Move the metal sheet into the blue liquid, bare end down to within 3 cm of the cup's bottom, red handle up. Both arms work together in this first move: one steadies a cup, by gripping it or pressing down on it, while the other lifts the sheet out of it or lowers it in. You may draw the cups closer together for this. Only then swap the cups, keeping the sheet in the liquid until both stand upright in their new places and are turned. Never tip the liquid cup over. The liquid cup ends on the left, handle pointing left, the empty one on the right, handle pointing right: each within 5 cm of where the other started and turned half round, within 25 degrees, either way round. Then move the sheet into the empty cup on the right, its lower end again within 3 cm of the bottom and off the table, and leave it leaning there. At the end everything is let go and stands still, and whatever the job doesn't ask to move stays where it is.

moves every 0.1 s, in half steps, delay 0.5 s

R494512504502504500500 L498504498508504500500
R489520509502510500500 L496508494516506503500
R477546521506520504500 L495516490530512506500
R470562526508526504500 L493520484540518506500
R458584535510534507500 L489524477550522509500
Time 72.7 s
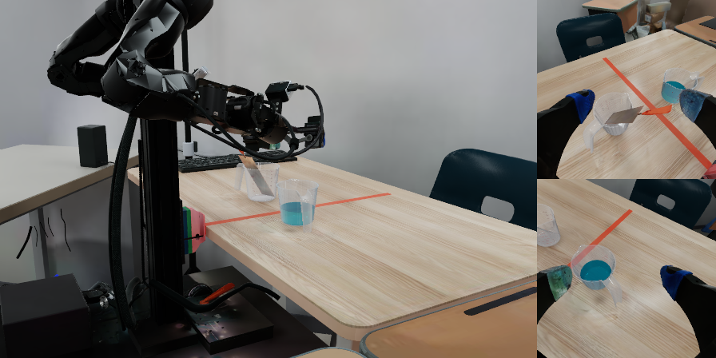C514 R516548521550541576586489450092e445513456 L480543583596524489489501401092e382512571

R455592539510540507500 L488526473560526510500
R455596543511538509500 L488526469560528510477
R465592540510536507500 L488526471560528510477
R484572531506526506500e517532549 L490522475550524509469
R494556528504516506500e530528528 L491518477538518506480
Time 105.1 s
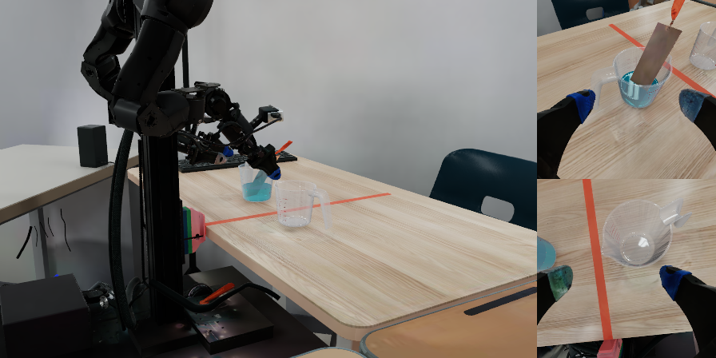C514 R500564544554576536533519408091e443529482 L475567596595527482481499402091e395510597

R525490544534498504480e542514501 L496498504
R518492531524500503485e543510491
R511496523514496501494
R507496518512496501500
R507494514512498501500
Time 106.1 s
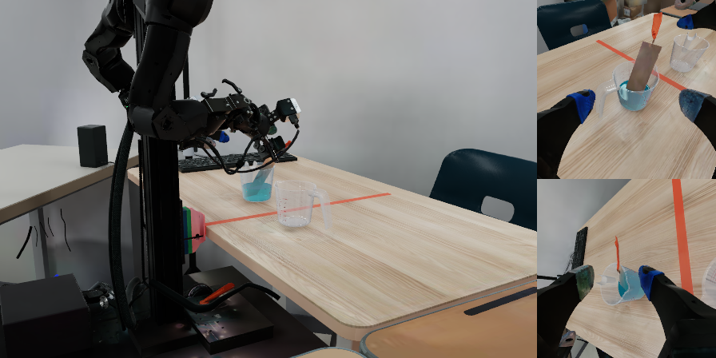C514 R506555567542543580534574442046e450531485 L471562599593524471470500405091e395504602

hold
R505504510
R509510521
R516516533500500498482
R519518541502500498482e543508525
R516514533500500498490e543506515
R509514519
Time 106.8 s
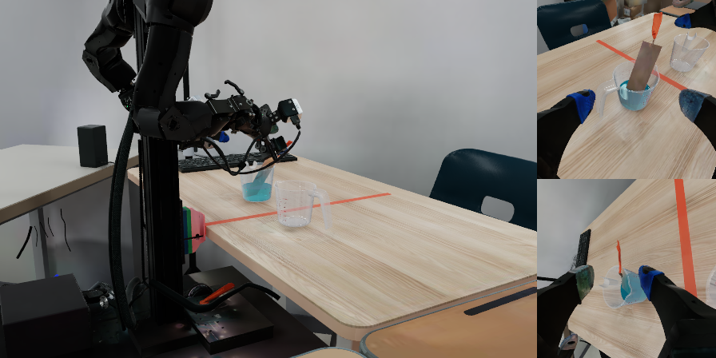C514 R507556568543542579534574442046e453532485 L471562599593524471470500405091e395504602

R504508506500498500471
R502502502500498502471
R502498502500500500486
hold
hold
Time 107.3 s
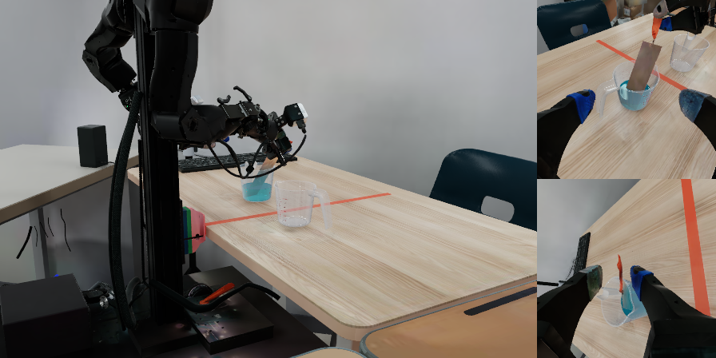C514 R511559575544542579535574442029e459533489 L471562599593524471470500405091e395504602

hold
R504490494
R507480490
R511458479506506506497
R518444465509510513497e510496471
R521436455513514517497e504494466
R521436449515518521497
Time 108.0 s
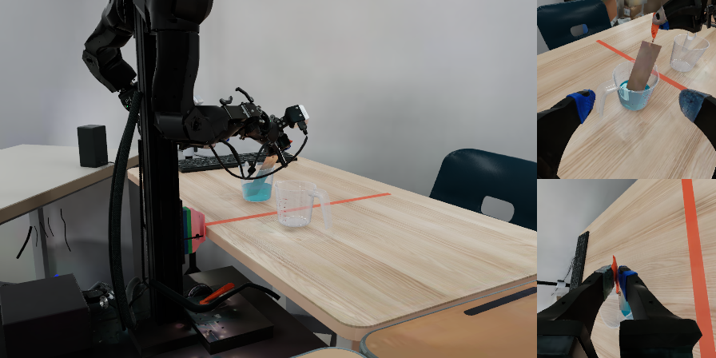C514 R511559576543542580535574442003e460533489 L471562599593524471470500405091e395504602

R518446443513518517497
R518456439509516511497
R513474451505510508497
R511482449500508500497
R514490437494508496497
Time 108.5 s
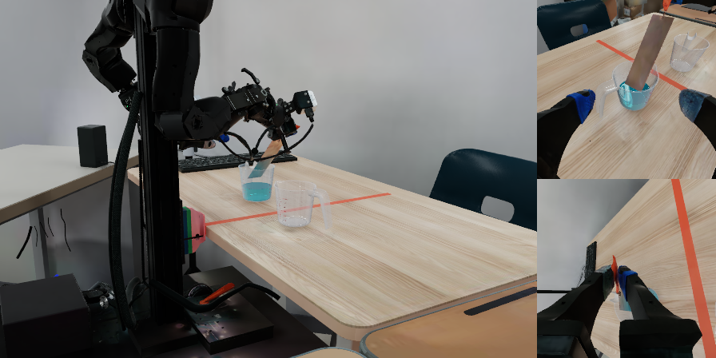C514 R516546567546541579519582446003e460532483 L471562599593524471470500405091e395504602

R516492429494510496497
R509492452496506498497e475492488
R507494452496504496497e472492492
R514492441496508494497
R519496427492510494497
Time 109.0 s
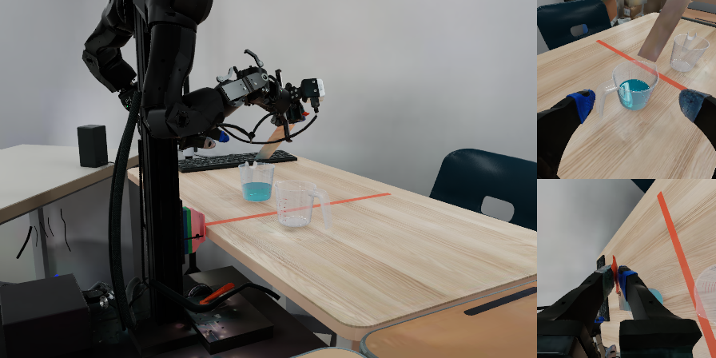C514 R520540553553541574510584446003e456530477 L471562599593524471470500405091e395504602

R509494452496504496497
R509496454496504498497
R509496452494504496497e478492497
R511496451492506496497e476494502
R506496462496506498497
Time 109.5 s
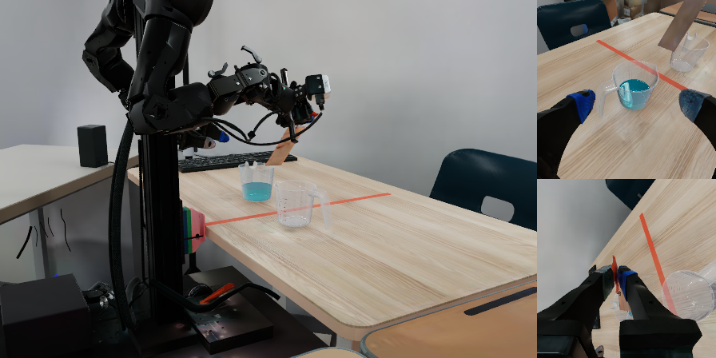C514 R524538537560542569510581442003e451527472 L471562599593524471470500405091e395504602

R506498468
R503500480500502498497
R503500484e487502511
R501502484498502500497e487504515
R503502482
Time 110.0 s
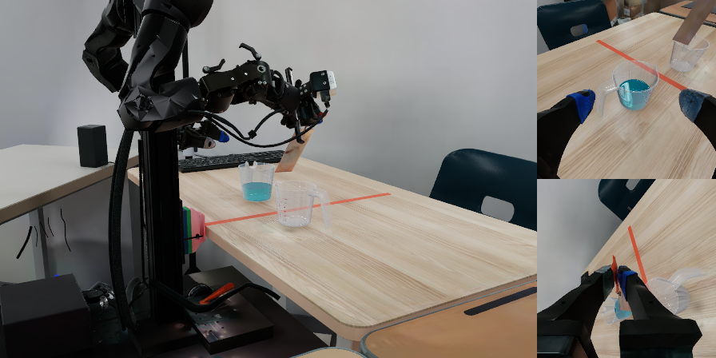C514 R527537526564543564510578438003e447525469 L471562599593524471470500405091e395504602

R503500484498502498497
R503500484
R501502484498502500497
R501502488e491504513
R498502494e493504514
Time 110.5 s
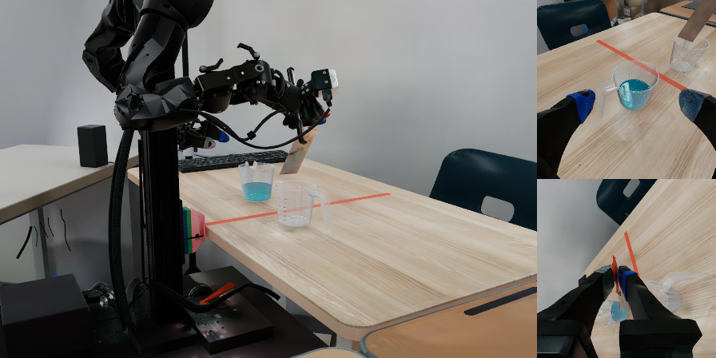C514 R528536522566542563510578438003e445525470 L471562599593524471470500405091e395504602

hold
hold
hold
R496510498496506498497
R490522495494512498497
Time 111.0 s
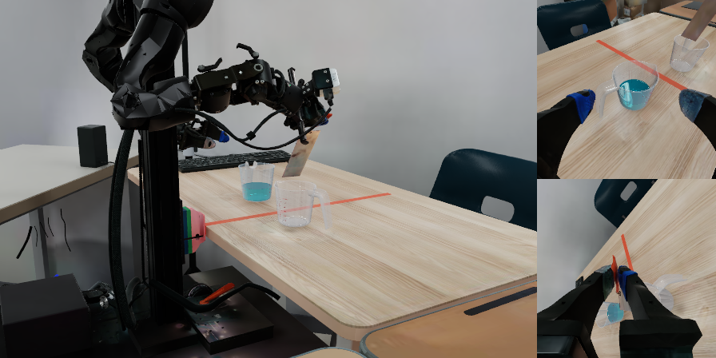C514 R528537519566542562510577437003e443524471 L471562599593524471470500405091e395504602

R478544499492518500497
R472560496488524497497
R468564502488524497497e459480509
R470562504488524499497e474484502
R475550510490516501497
R481538515494512502497
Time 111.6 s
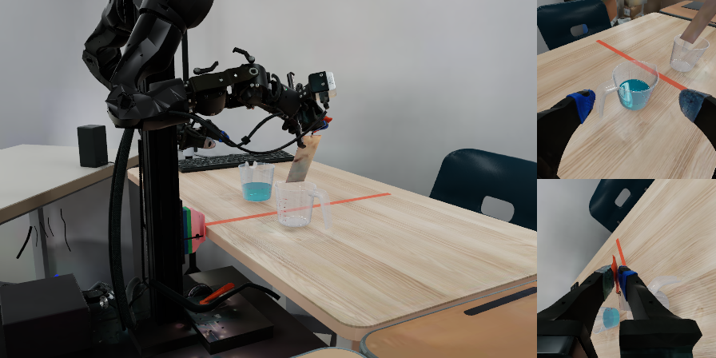C514 R528540518573543553506573432003e439524473 L471562599593524471470500405091e395504602

R487526513496508500497e506500492
R489520511e515500479
R494510506
R498502502
R500500500500502500540
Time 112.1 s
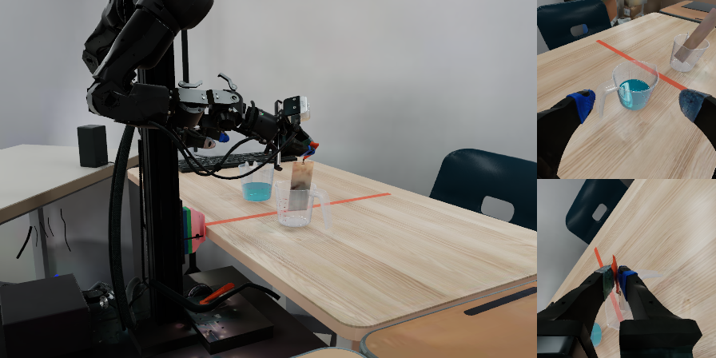C514 R522553519583544535495567426003e432522477 L471562599593524471470500405091e395504602

R498500500500502500540e518498475
R498498502500500500538e522498469
R498500502498498500518
R486494497500500502506
R477486491
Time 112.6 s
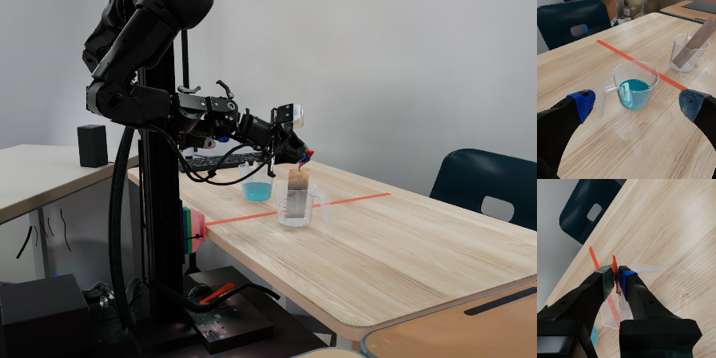C514 R521555520583545532493566425014e433521475 L471562599593524471470500405091e395504602

R453474483500500502540
R437464476500500500540e467438452
R443460480500500500526e475438452
R455464487500498502507
R474480492
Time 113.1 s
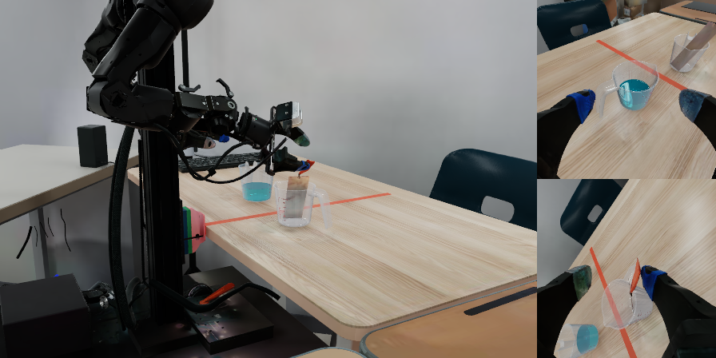C514 R519554520583545533493566425051e433519471 L471562599593524471470500405091e395504602

R488496497
R496502500
hold
R496502500
R496502500
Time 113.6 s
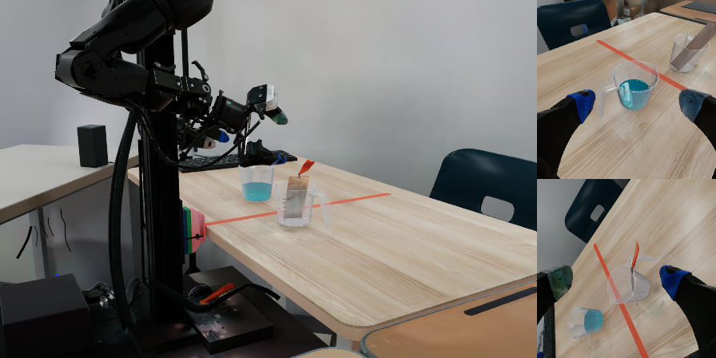C514 R508546515583545532493566425091e427508465 L471562599593524471470500405091e395504602

hold
hold
hold
hold
hold
hold
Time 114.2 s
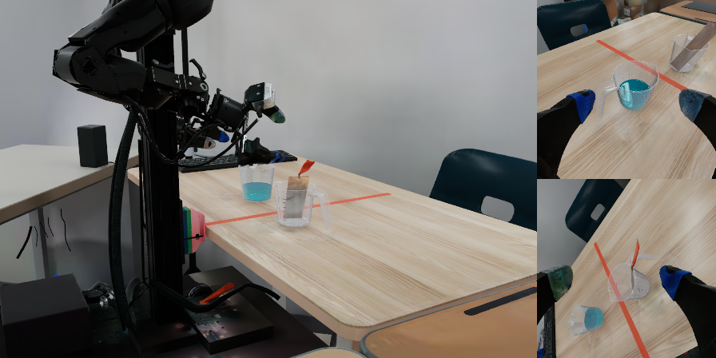C514 R507545515583545533494566425091e426507464 L471562599593524471470500405091e395504602

hold
hold
hold
hold
hold
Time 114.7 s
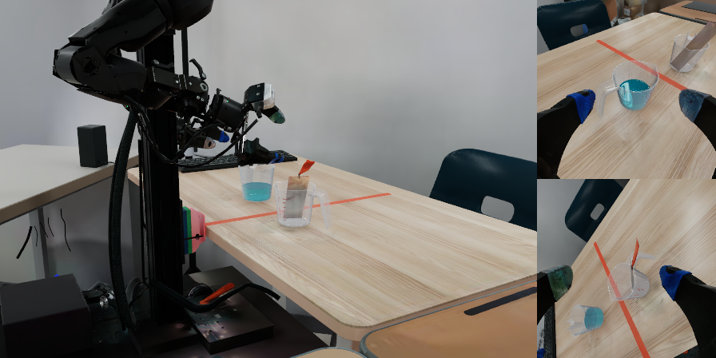C514 R507546515583545533493566425091e427507464 L471562599593524471470500405091e395504602

hold
hold
hold
hold
hold
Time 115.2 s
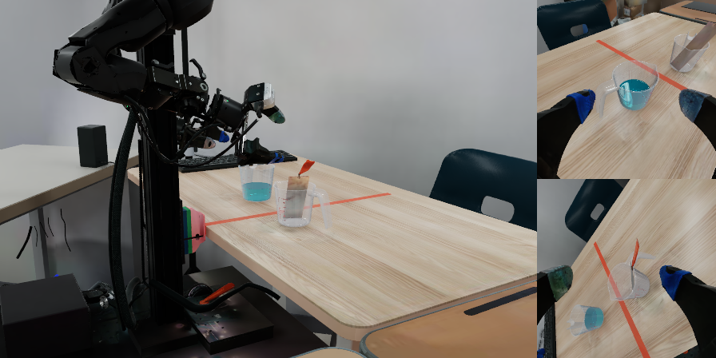C514 R507546515583545533493566425091e427507464 L471562599593524471470500405091e395504602

done
